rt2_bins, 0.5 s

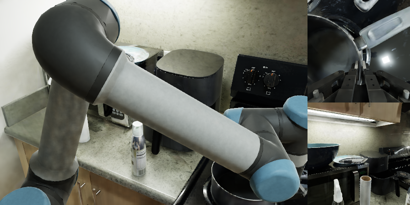R 376 -483 72, 15 1 -99, -39 -92 -7, 6. Camera -247 -422 648, 79 37 -48, 43 -90 0

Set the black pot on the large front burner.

0 124 130 153 127 126 128 136
